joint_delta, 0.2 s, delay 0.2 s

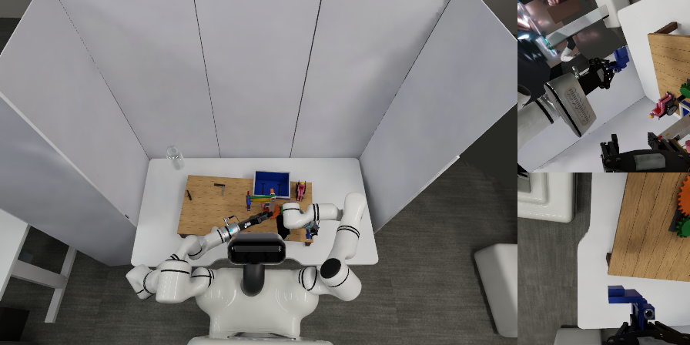R joints 61 84 -142 -112 -117 -112 173, 273 -264 234, 14 -44 -89, 99 13 10, 7. L joints -5 -99 136 99 29 19 69, 303 -48 311, 46 -88 -9, 40 30 -87, 51. Camera -162 13 1510, 48 -2 -87, -1 -100 2

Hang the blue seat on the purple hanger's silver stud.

R563491514541584486625493 L419475519419418546388501
